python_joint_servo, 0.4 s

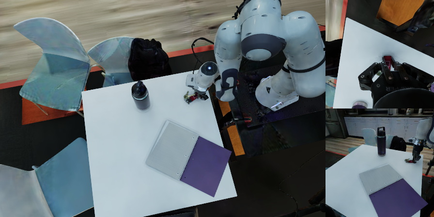R joints -20 39 -4 -152 -12 192 -33, 334 -124 13, 0 0 -100, -36 93 0, 27. Camera 633 247 1244, -6 -26 -96, -97 23 0
arm.servo_j([-0.345, 0.680, -0.064, -2.652, -0.213, 3.351, -0.569])
arm.gripper.move(0.027)

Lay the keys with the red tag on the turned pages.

arm.servo_j([-0.348, 0.673, -0.063, -2.657, -0.214, 3.349, -0.575])
arm.gripper.move(0.000)
